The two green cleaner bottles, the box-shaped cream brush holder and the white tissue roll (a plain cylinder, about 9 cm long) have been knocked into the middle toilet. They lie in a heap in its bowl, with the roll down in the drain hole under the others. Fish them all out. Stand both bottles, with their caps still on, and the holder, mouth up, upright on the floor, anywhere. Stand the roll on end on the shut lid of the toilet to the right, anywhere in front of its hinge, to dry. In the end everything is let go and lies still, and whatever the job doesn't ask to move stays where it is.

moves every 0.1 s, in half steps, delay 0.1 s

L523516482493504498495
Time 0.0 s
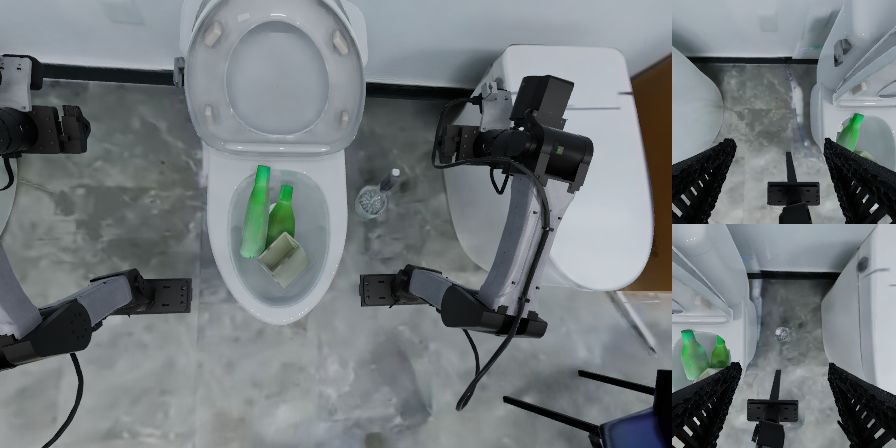C576 R586654326498590543600501503094 L408651318498588548600500504094

L545534466486508496495
L575552453478516493488
L590554448478518493491
L614560451480524486484
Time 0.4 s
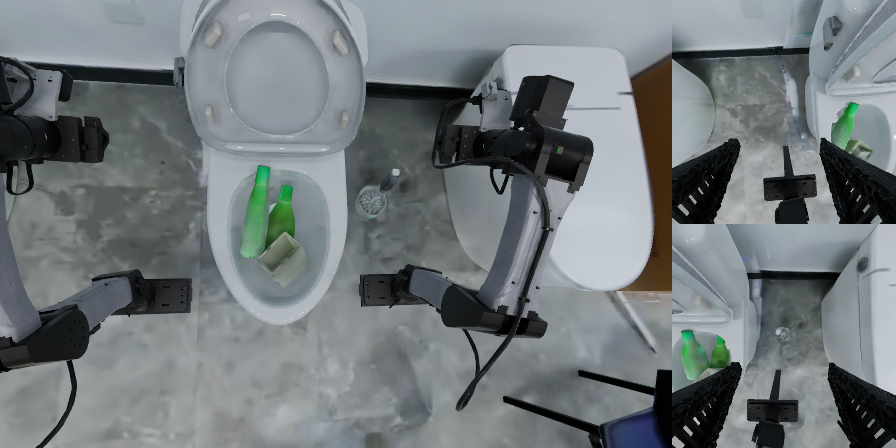C576 R586654326498590543600501503094 L419659315506591540600497493081

L631564458481530481489
L638578458476532481483
L641586463472532480488
L641586456470530481483
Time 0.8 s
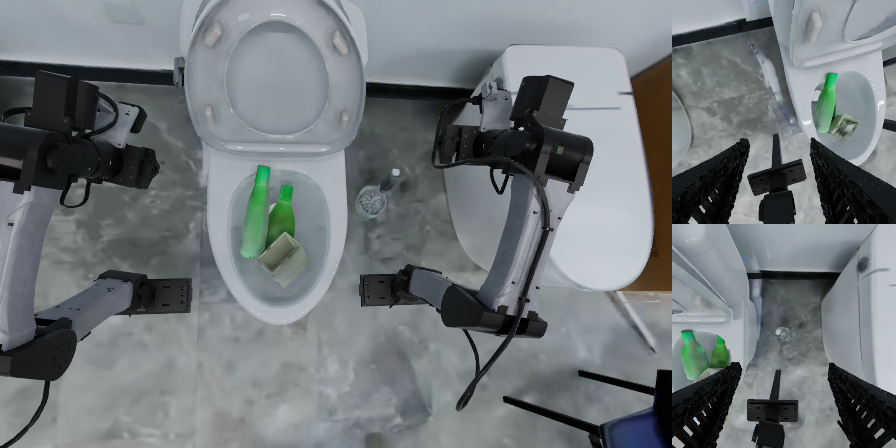C576 R586654326498590543600501503094 L440672307518596523595489472060

L643584454470530481489
L643582449470530481486
L643582443470532479491
L644580439470532479491
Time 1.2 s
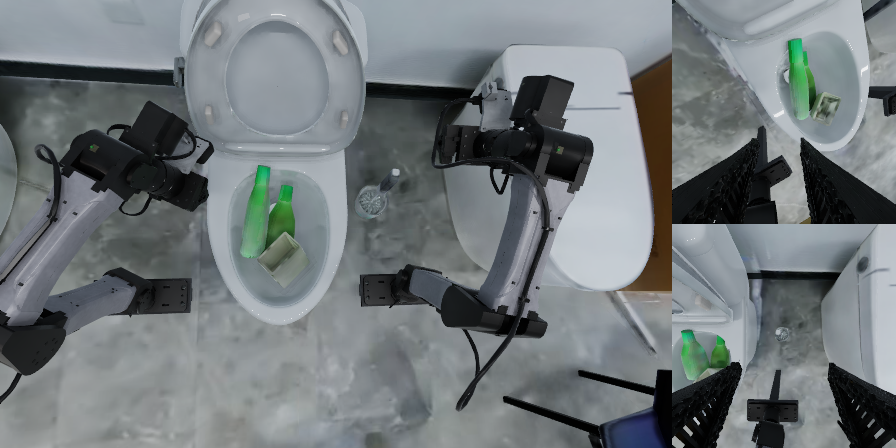C576 R586654326498590543600501503094 L462687299526596503586478455041

L643580435470532479500
L640580434470530481500
L638580432470530481500
L621582434471526484500
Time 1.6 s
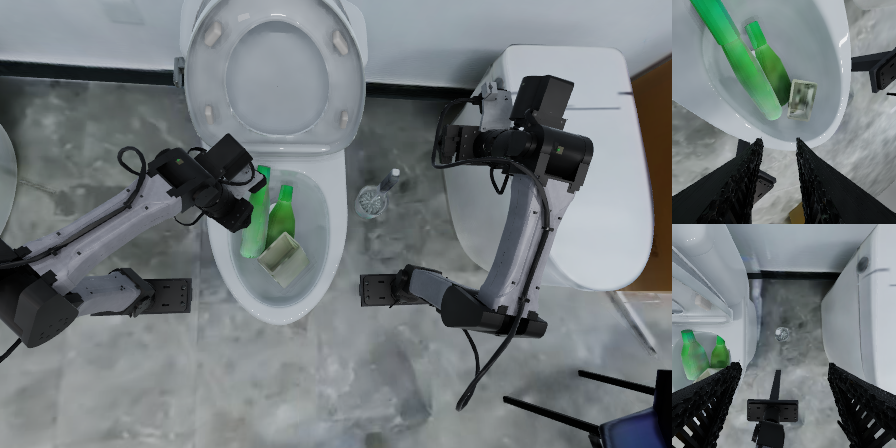C576 R586654326498590543600501503094 L482701288530594483574465443037

L607582436475522487500
L580574443478516493500
L559566450484510495500
L531546462487504498500
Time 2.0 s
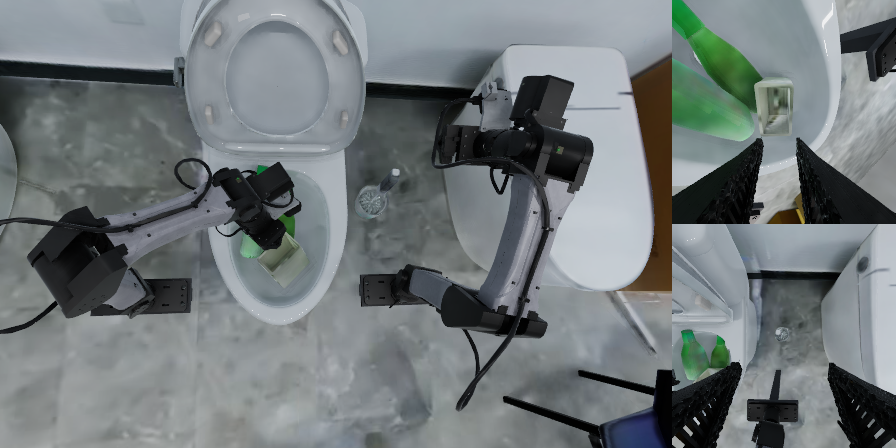C576 R586654326498590543600501503094 L496714280530591471566458437037

L513532470489500499500
L504518480490500501500
L500514481491500503500
L497504486492500503500
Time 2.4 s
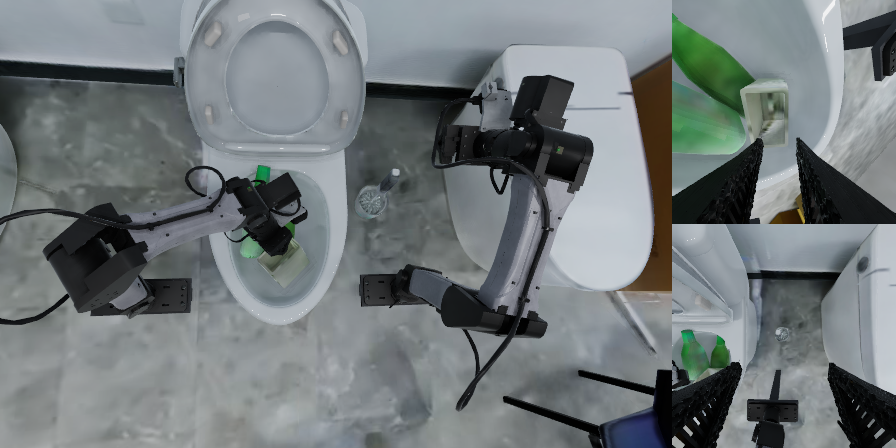C576 R586654326498590543600501503094 L498718279531590470565457437037

L495494491494500502500
L492494490
L492494490
L494494489
L495494491
L495494491
L497494491
L497494491
L497494491
L495494491
L495494491
L497494491
L497494491
L495494491
L507508489497498503500
L517522488499494504500
L525540479500494506500
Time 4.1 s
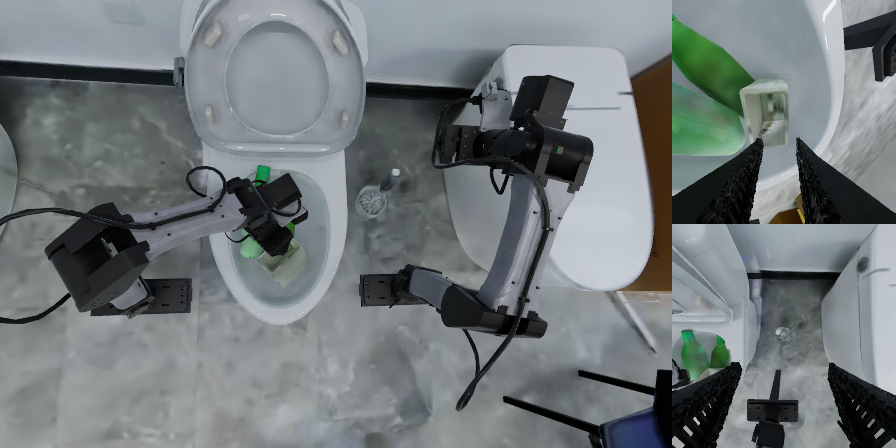C576 R586654326498590543600501503094 L499718278530590470565457438037

L528556476501494508500
L522568478501494508500
L517568482503496508500
L512562485502496506500
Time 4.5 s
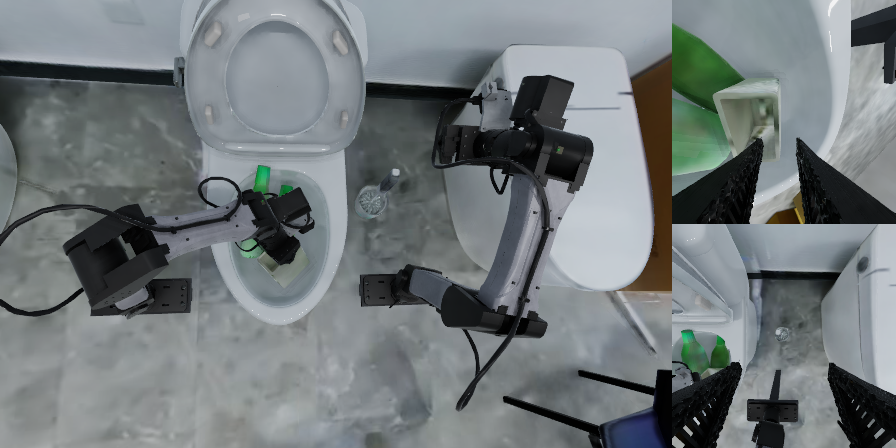C576 R586654326498590543600501503094 L503725273528591469567458439037

L510558486
L503546490502498506500
L497536492500498506500
L494526496502500506500
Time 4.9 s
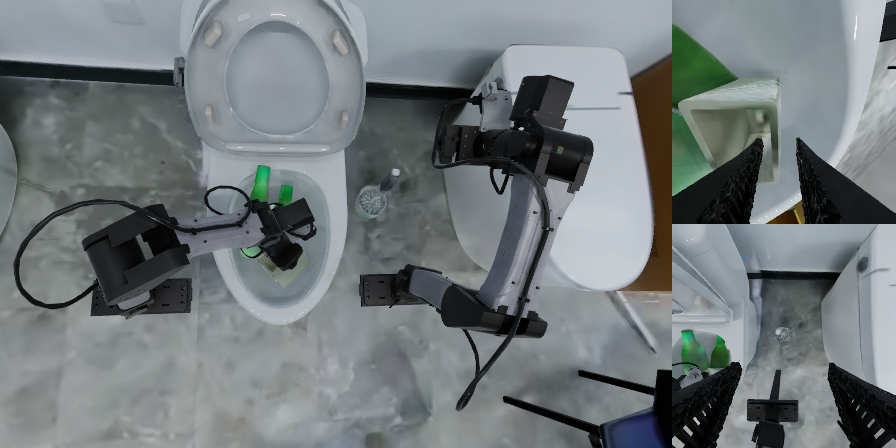C576 R586654326498590543600501503094 L504731271528591468567458439037

L492522496502500506500
L492518496500500506500
L492514496
L493514498500500506463
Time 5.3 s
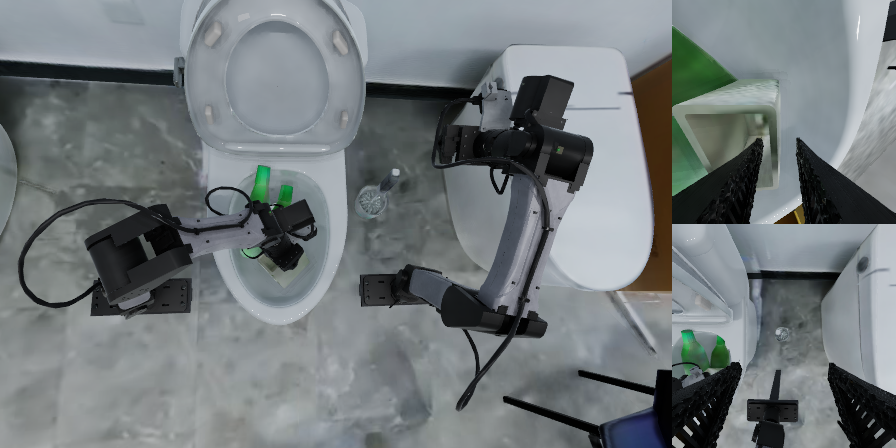C576 R586654326498590543600501503094 L505731271528591469567458439037

L493514498500500506463
L493514498500500506486
L492514496
L492514496
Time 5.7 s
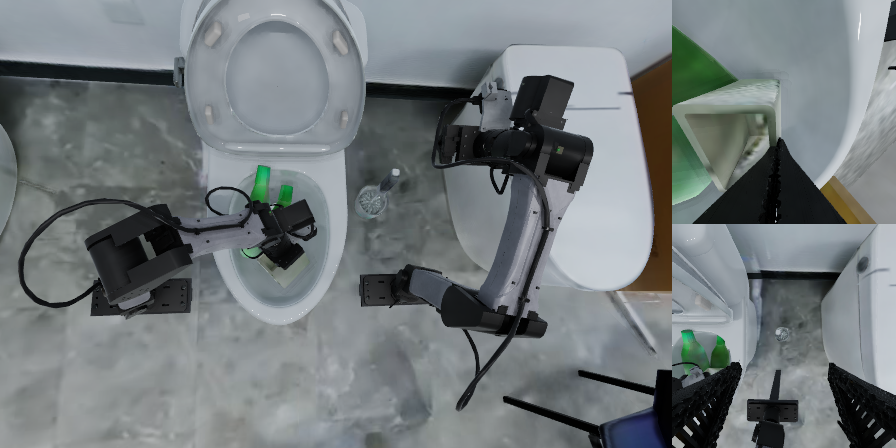C576 R586654326498590543600501503094 L504732271528591469567458439002

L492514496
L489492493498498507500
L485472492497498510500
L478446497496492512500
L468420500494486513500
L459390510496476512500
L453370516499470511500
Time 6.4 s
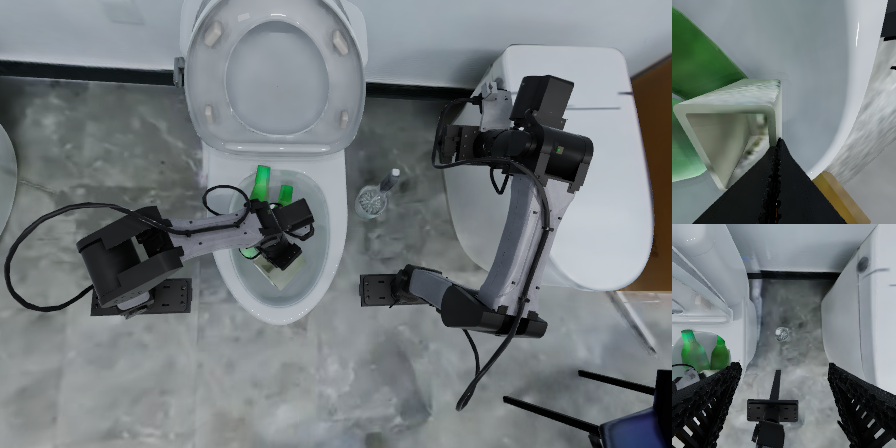C576 R586654326498590543600501503094 L501724270525591468571460442002

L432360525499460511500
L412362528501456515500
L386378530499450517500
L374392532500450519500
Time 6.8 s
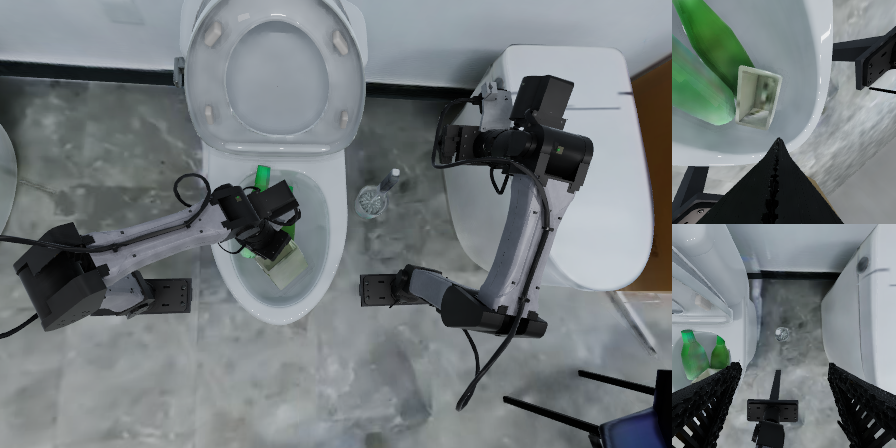C576 R586654326498590543600501503094 L493703275532591475581460458000

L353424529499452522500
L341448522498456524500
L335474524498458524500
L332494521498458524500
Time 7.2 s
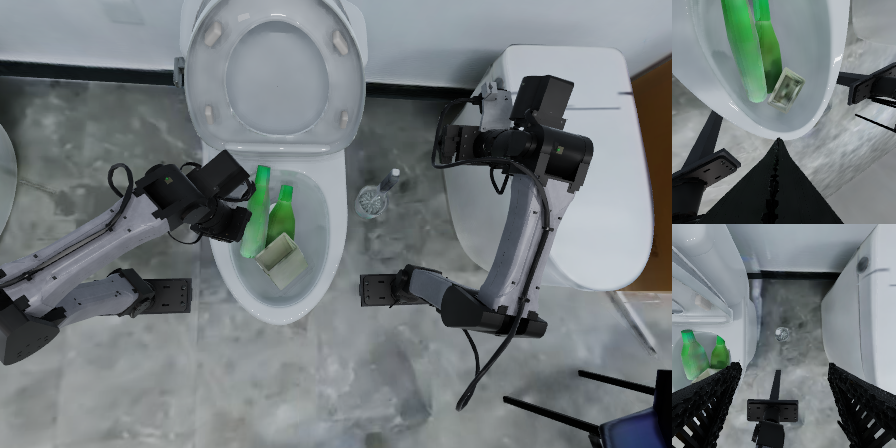C576 R586654326498590543600501503094 L473691284535593487591463482000

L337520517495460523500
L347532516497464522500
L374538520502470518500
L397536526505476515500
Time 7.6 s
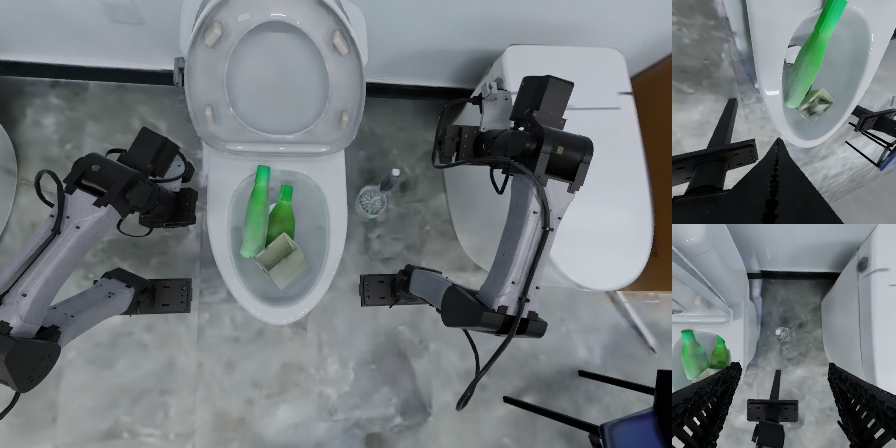C576 R586654326498590543600501503094 L450694290530595495595471510000

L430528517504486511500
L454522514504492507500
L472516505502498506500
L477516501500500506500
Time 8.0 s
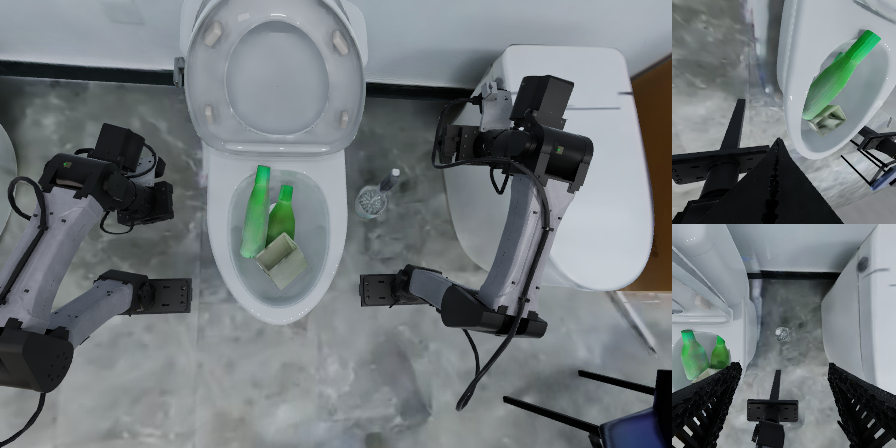C576 R586654326498590543600501503094 L441698292528596499594473519000

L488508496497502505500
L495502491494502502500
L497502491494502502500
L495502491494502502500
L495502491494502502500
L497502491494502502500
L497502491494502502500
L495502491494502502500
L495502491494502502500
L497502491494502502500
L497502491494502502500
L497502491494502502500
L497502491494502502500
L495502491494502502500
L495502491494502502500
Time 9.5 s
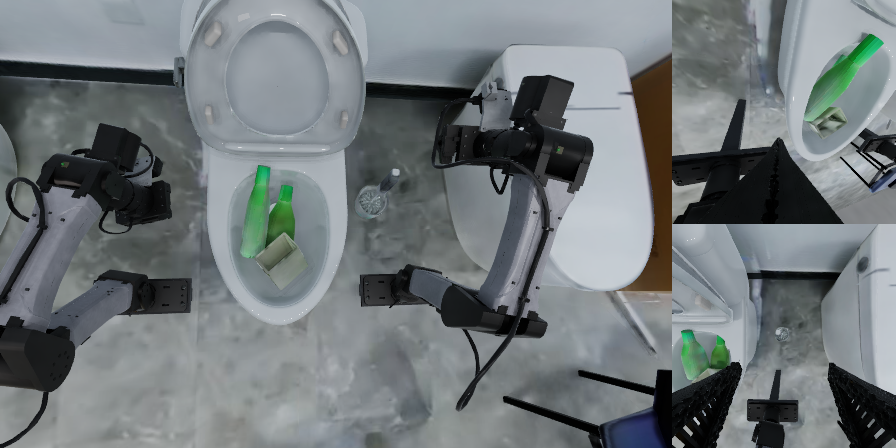C576 R586654326498590543600501503094 L441698293528596499594473520000

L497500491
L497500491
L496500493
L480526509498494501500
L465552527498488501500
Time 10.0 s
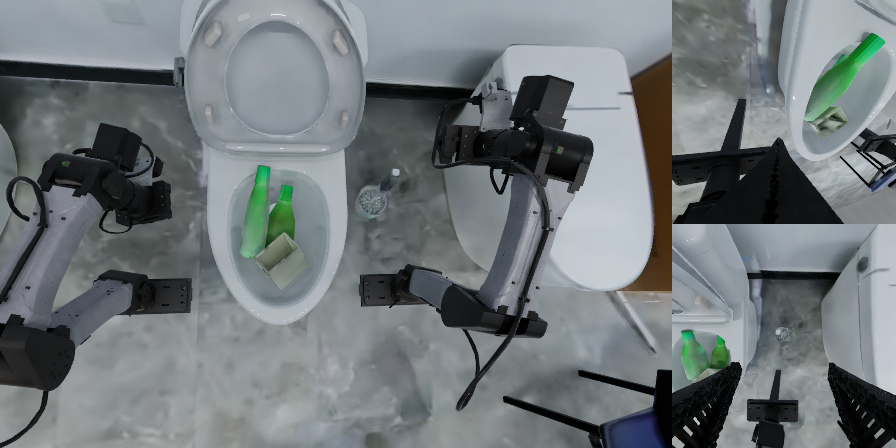C576 R586654326498590543600501503094 L440699293528596498594473521000

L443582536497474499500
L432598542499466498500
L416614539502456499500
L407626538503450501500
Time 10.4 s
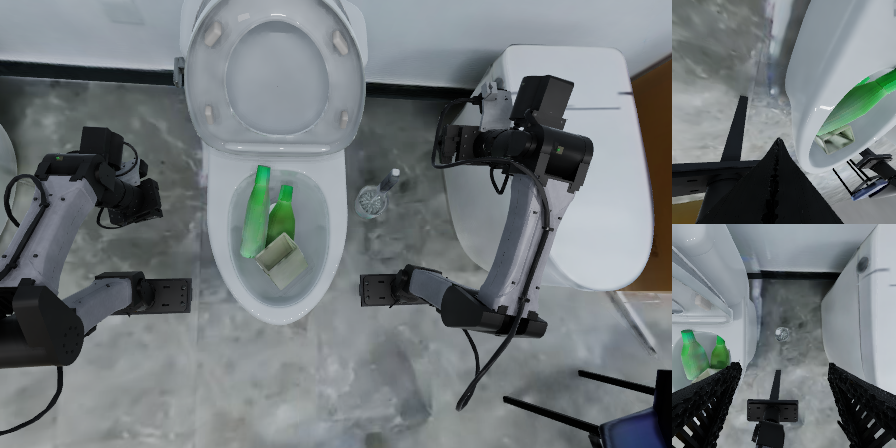C576 R586654326498590543600501503094 L430713295528596496587476542000

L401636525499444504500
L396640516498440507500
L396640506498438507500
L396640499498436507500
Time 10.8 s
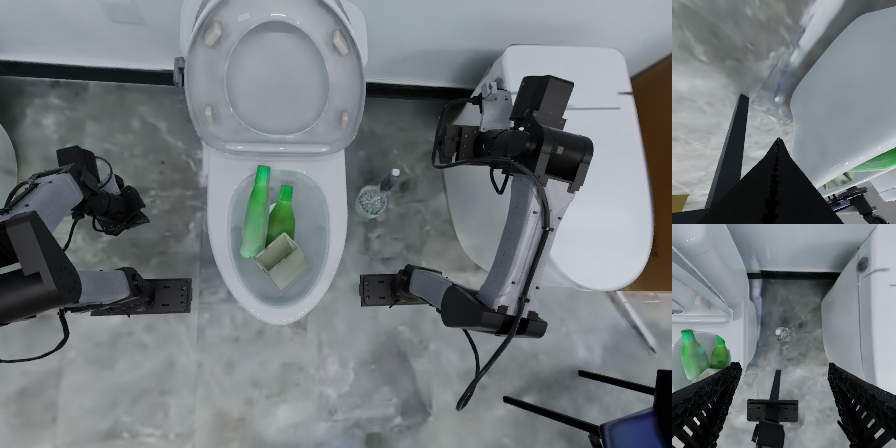C576 R586654326498590543600501503094 L416736294531595498568479570000

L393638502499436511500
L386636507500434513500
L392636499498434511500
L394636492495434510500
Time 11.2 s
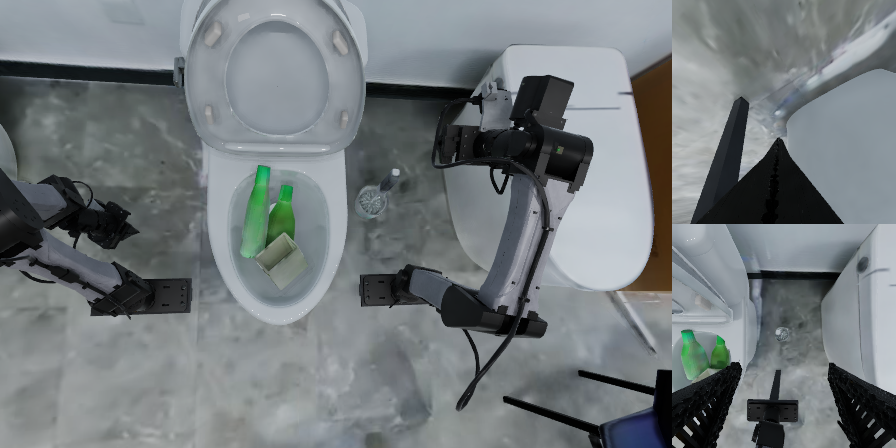C576 R586654326498590543600501503094 L403758290534594503538484591000

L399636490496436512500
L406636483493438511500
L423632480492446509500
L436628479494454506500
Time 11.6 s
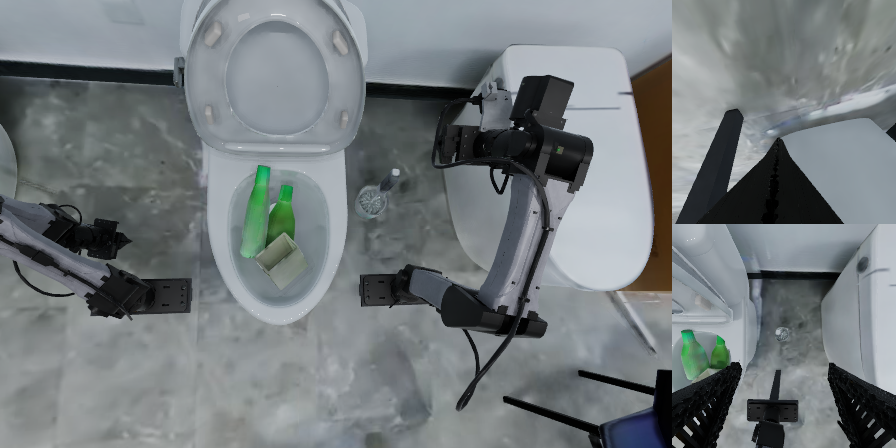C576 R586654326498590543600501503094 L391780287532594509507488599000

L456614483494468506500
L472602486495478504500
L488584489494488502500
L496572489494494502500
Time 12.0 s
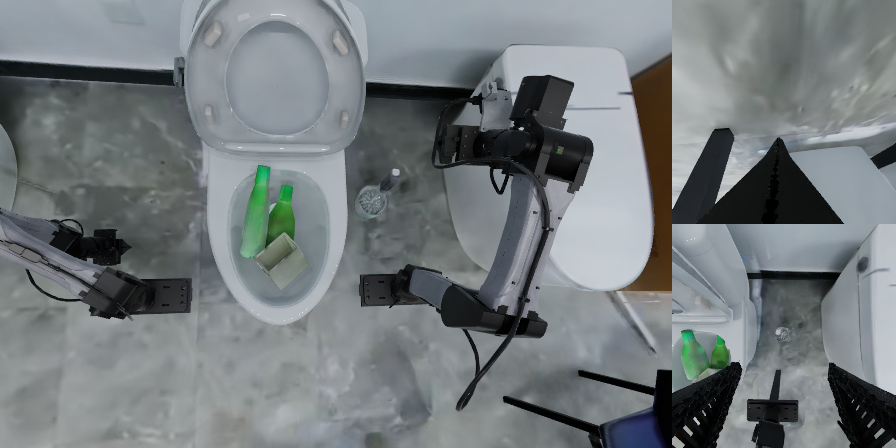C576 R586654326498590543600501503094 L386797286530595512494489599000

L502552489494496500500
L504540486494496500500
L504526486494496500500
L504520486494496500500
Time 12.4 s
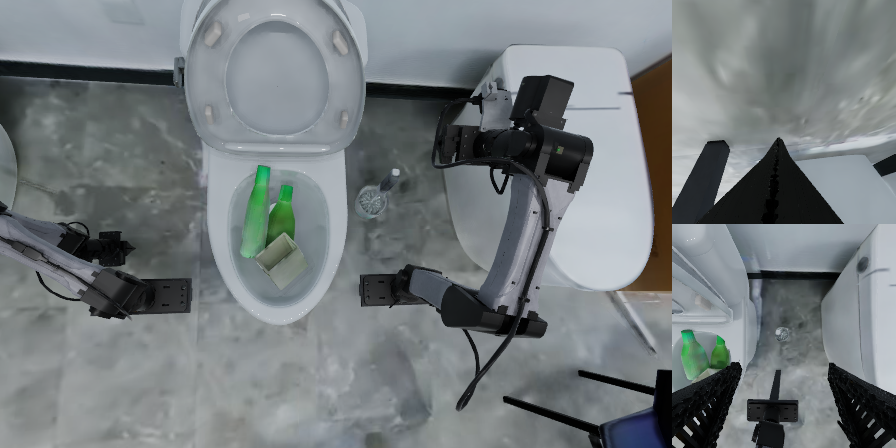C576 R586654326498590543600501503094 L386804286530595512494489599000

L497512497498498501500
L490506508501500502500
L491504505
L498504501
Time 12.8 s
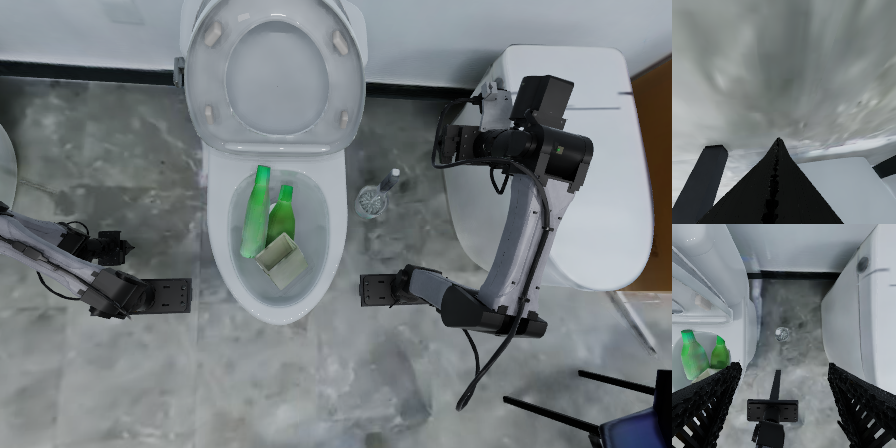C576 R586654326498590543600501503094 L385804286528595513494488599000

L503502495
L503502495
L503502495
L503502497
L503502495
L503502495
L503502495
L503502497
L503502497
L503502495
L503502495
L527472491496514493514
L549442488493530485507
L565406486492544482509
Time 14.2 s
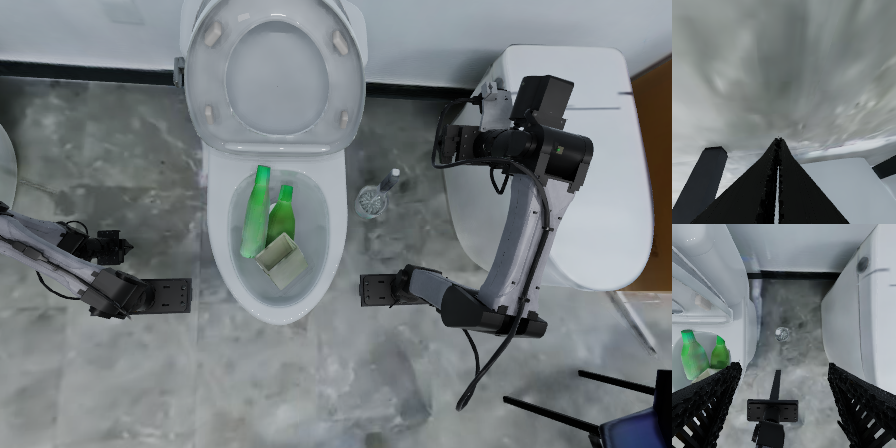C576 R586654326498590543600501503094 L386803286530595512497488599009

L574380488493556479500
L580358488493562479514
L589348482494566477511
L602338478493568473516
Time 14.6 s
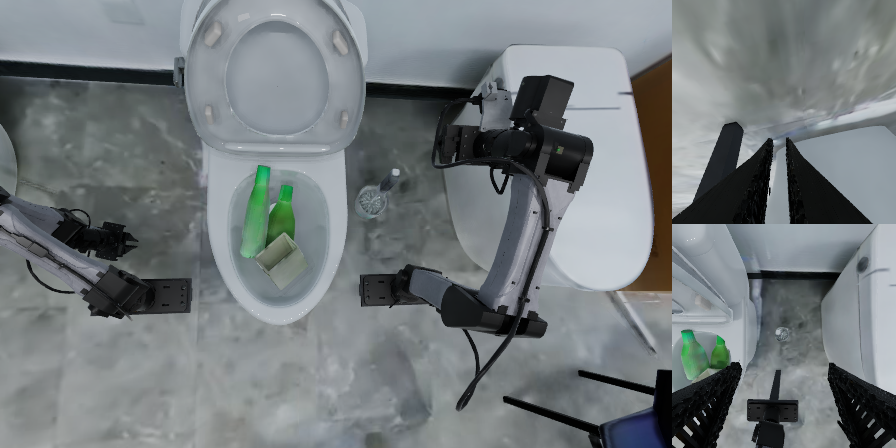C576 R586654326498590543600501503094 L395784288537593502525488596021

L605336475494568470511
L608338470492568471516
L609336465490566470511
L611338460488566470516
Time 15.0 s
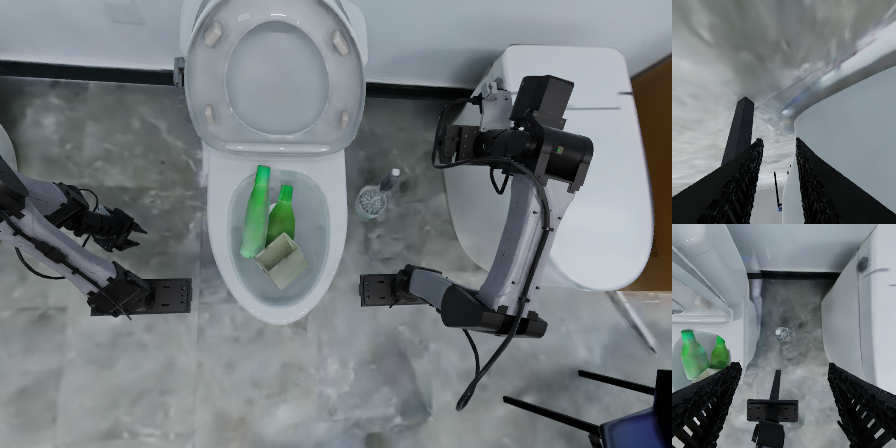C576 R586654326498590543600501503094 L407760289541590488557485581042

L609338459488564472511
L609338461491564473516
L606340464492562475511
L611346465490562478516
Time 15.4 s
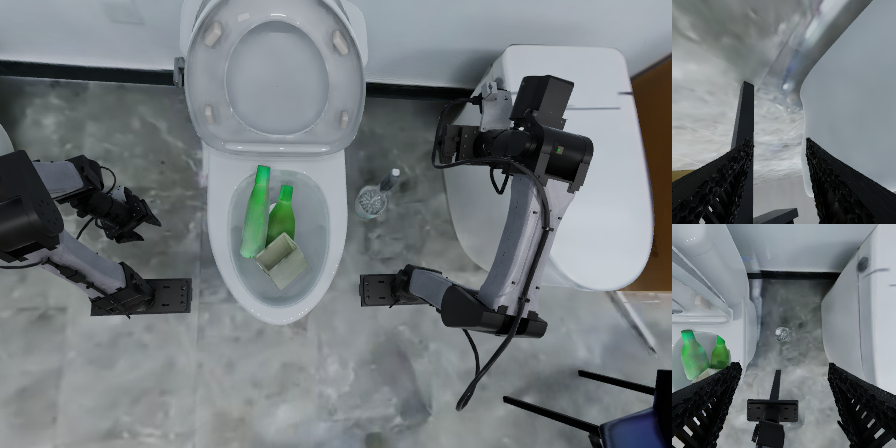C576 R586654326498590543600501503094 L421738289539589476581480555062

L610352469491562480511
L617364467492560482515
L623374463490556484510
L630398460487556487510
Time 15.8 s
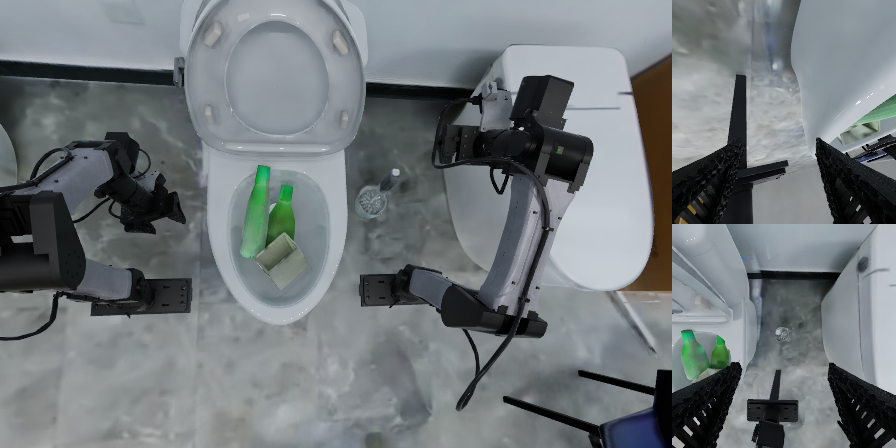C576 R586654326498590543600501503094 L438719290532588465594474520081

L633416463487556492506
L639434468489556493500
L642448471492556494500
L643468473494560494500
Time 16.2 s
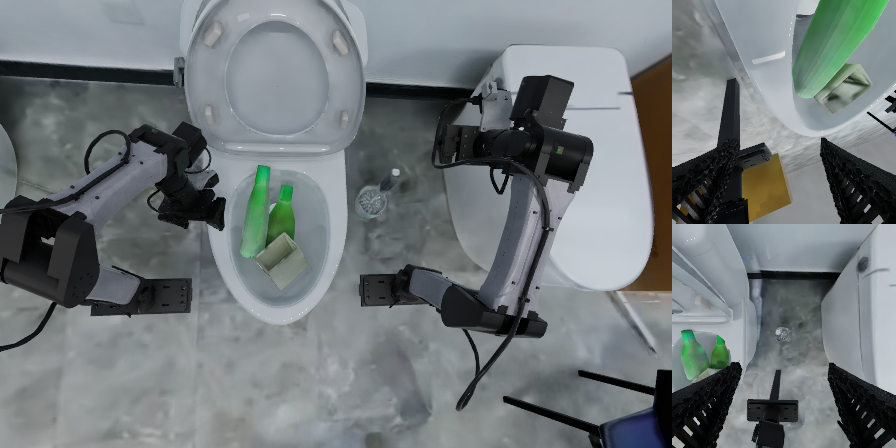C576 R586654326498590543600501503094 L462709288521588457594469482087

L643482475497564492500
L637508485501562496500
L629526494505562496500
L618548498508552493500
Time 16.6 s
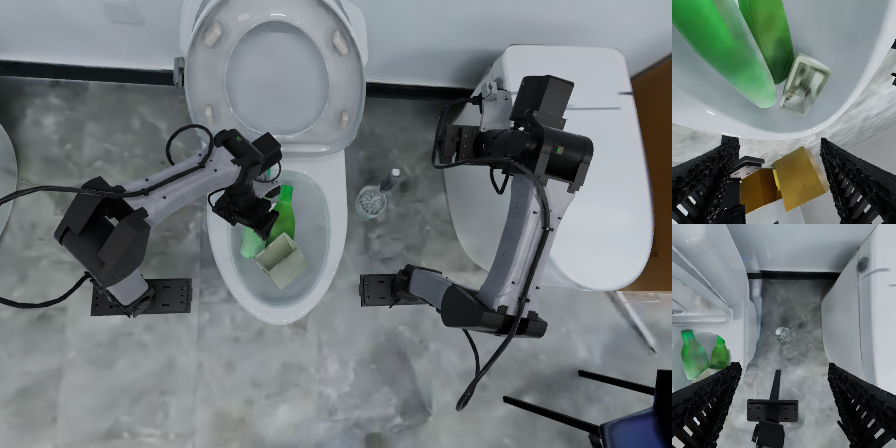C576 R586654326498590543600501503094 L484710287510589455582467454087

L608562501511546490500
L578564499509532490500
L561560500508524491500
L525548494504512499500
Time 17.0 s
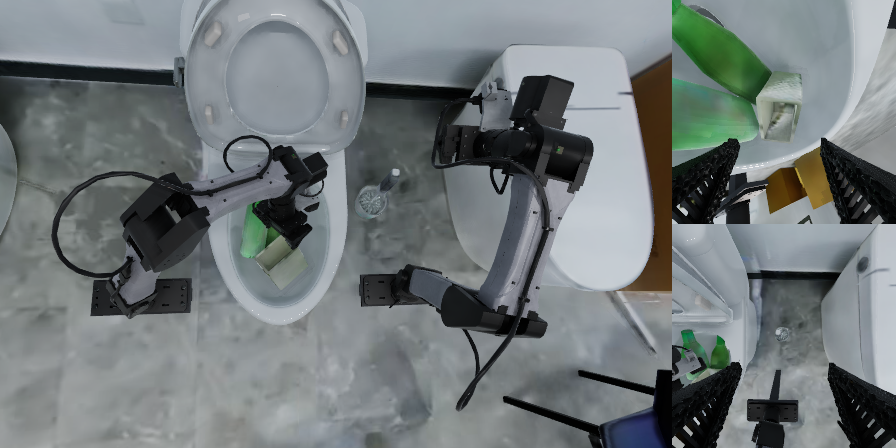C576 R586654326498590543600501503094 L501720285502590456569466436087

L506538487501506502500
L498524488499502504500
L491522486
L493506492497500503500
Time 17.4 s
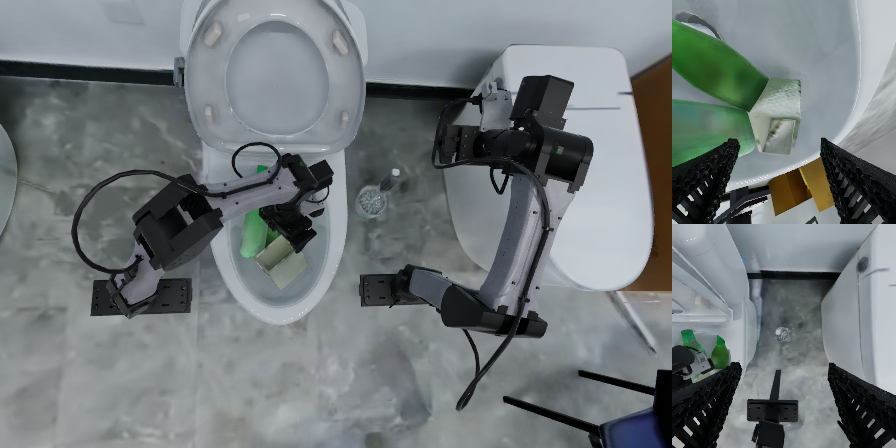C576 R586654326498590543600501503094 L502724284502590456567466434087

L494496496498500501500
L494494496
L494494496
L496494495
L496494495
L496494495
L494494496
L494494496
L496494495
L496494495
L496494495
L494494496
L496494495
L494494496
L501512491496502499500
L505528490493502498500
L508546485493504498500
L509562478491504499500
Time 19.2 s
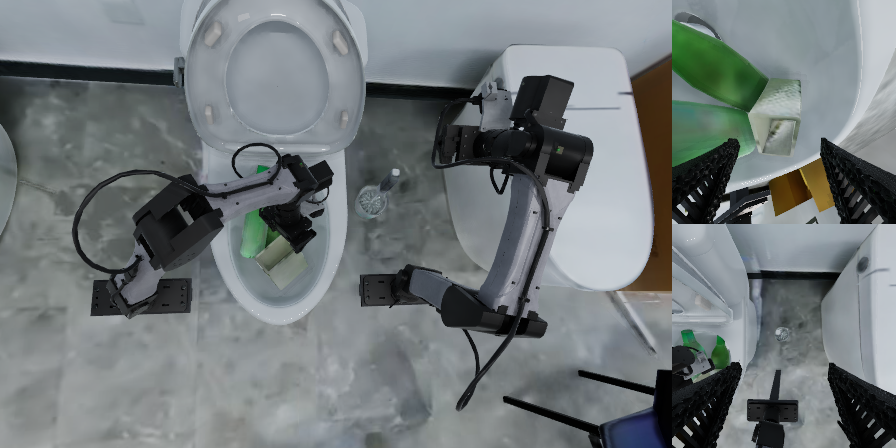C576 R586654326498590543600501504094 L503725284502590456567466434087

L507572470491502499500
L507570466491502499500
L506558468493500498500
L505552471
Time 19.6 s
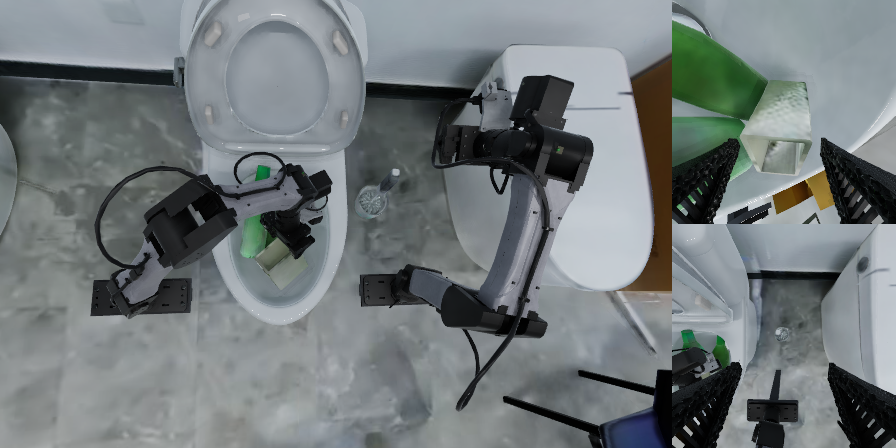C576 R586654326498590543600501504094 L502734281501589454566465434087

L502540474496498499500
L501530478494498502500
L502524482494498502500
L501520483494498502500
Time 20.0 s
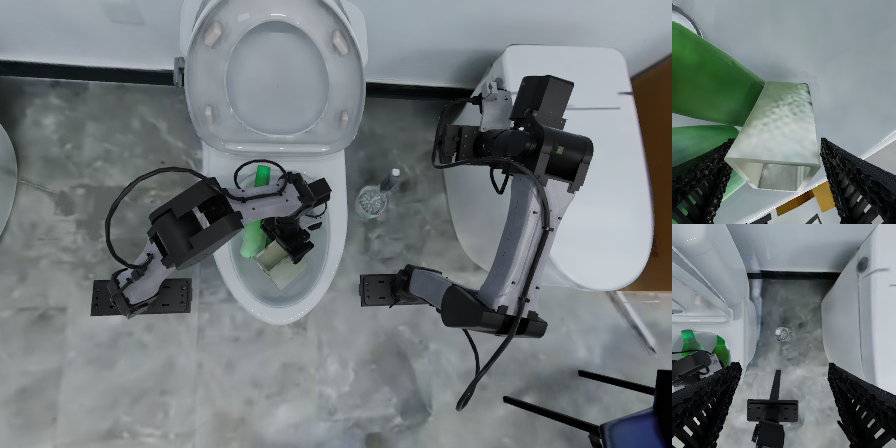C576 R586654326498590543600501504094 L502737279501589454566465433087

L498514488
L497510491
L497510491
L497510491
L499510490
L497510491
L497510491
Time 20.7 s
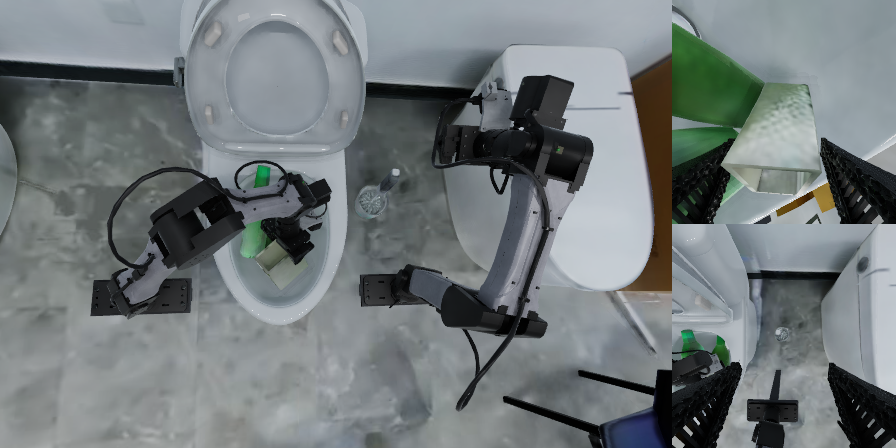C576 R586654326498590543600501504094 L502738279501589454566465434087

L497508492
L497508492
L497508492
L497508492
L497508492
L497508492
L498504494
L499502496
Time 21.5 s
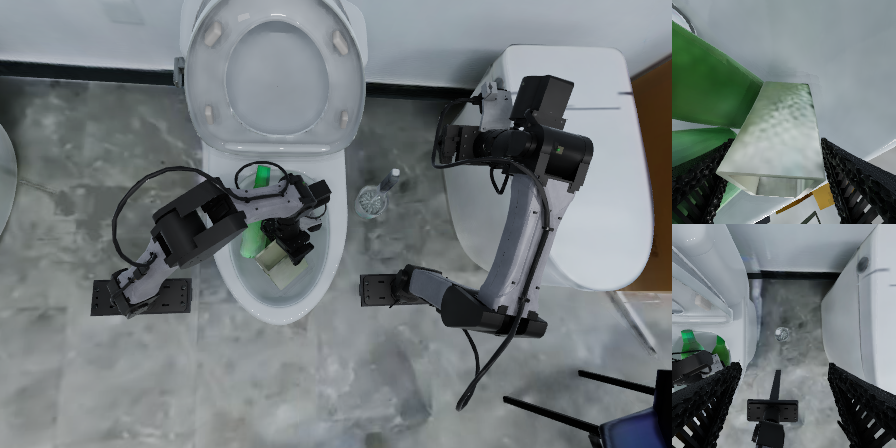C576 R586654326498590543600501504094 L502739278500588452566464434087

hold
hold
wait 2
L499502498500502500460
L499502498500502500460
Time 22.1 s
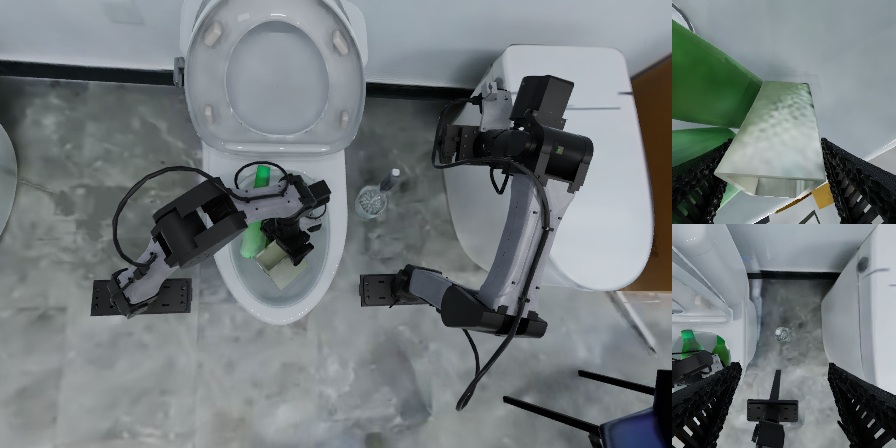C576 R586654326498590543600501504094 L502739278500588452567464435069

L500500500500502500460
L500500500500502500460
L500500500500502500460
L500500500500500500460
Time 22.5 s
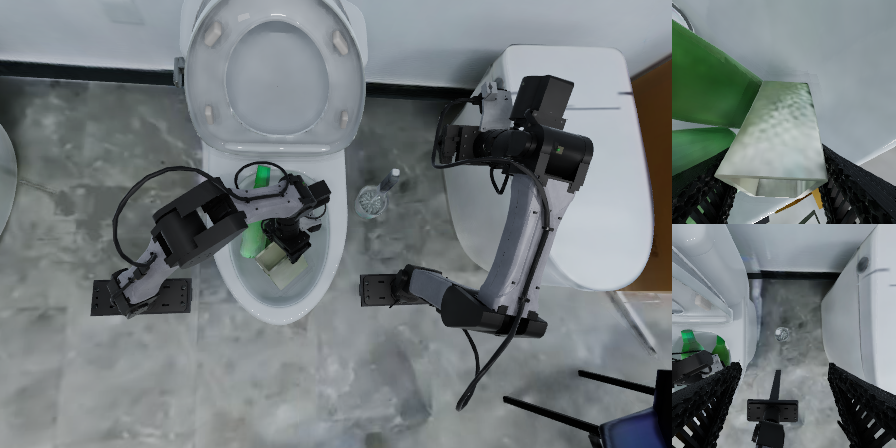C576 R586654326498590543600501504094 L502739278500588452567464435067

L499478498
L497454497499500503490
L492428496497494503490
L487402498493486504490
L468372498491478505490
L454354496489472506490
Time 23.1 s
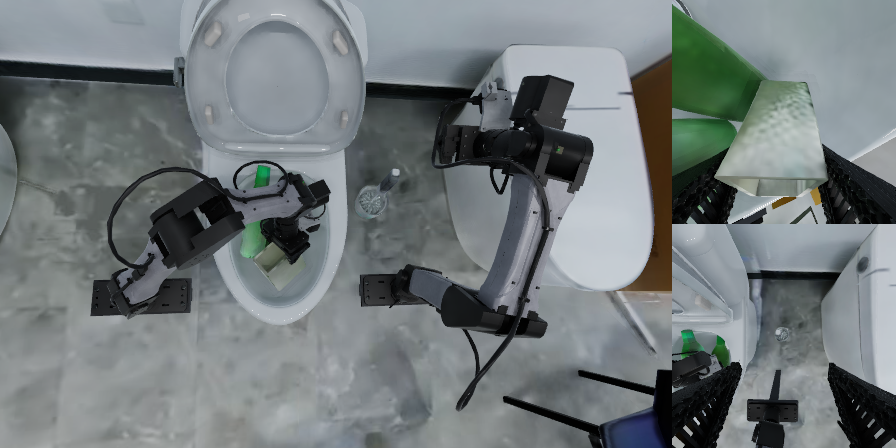C576 R586654326498590543600501504094 L500733276499586450570464438067

L440342510492462501490
L422342512491456503490
L404352516491454503490
L394364517492454503490
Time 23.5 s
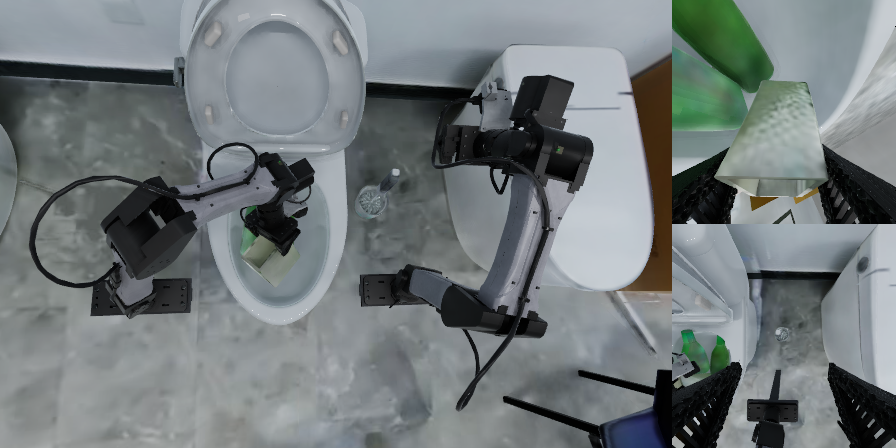C576 R586654326498590543600501504094 L492713281511586450580462454067

L372390520497458505490
L355410522503462508490
L346436520503464508490
L341454518505466509490
